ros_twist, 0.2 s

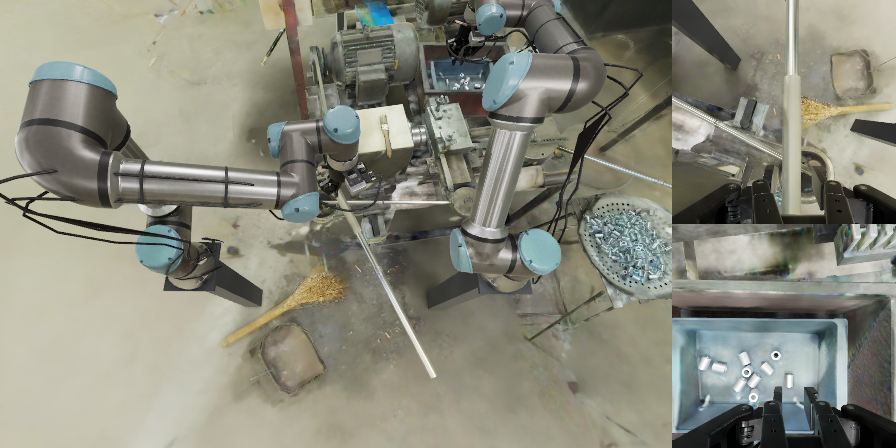R 765 -415 887, -1 0 -100, -3 100 0, 24. L 189 12 976, 0 0 -100, -45 89 0, 40. Camera -237 12 1846, 34 2 -94, 1 -100 -2

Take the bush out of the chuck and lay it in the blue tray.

right_twist: {linear: {x: 0.002, y: 0.002, z: 0.000}, angular: {x: 0.00, y: 0.00, z: 0.00}}
right_gripper: {position: 0.024}
left_twist: {linear: {x: 0.000, y: 0.000, z: 0.000}, angular: {x: 0.00, y: 0.00, z: 0.00}}
left_gripper: {position: 0.040}
